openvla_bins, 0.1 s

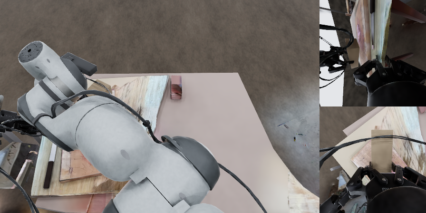R -276 -9 910, 13 37 92, 86 43 -29, 69. L -442 85 958, 87 23 44, -49 51 70, 30. Camera 853, 0 -56 -83

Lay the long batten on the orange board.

128 131 133 128 128 128 85 128 128 128 128 128 128 0
